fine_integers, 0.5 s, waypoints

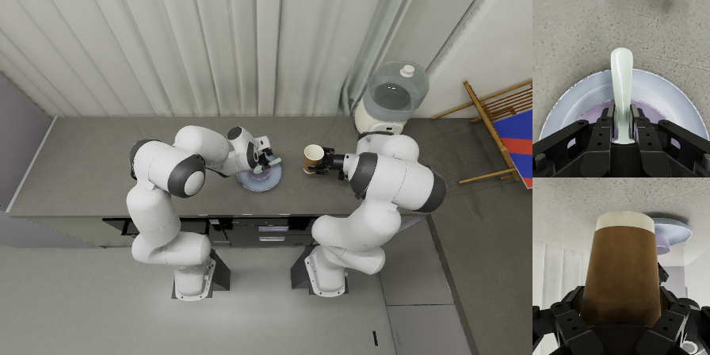R 431 -250 158, 35 88 -33, -93 37 0, 78. L 460 -41 71, 10 -42 -90, -97 -24 1, 16. Camera -186 1 1137, 47 -3 -88, -3 -100 2
43057,-25044,15782,-11206,16501,7957,7792,46020,-4123,7128,22217,-17344,4998,1595

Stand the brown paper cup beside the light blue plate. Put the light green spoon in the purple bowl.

44991,-21386,8655,-11606,16085,8428,7800,45976,-3717,7006,22275,-17417,4959,44
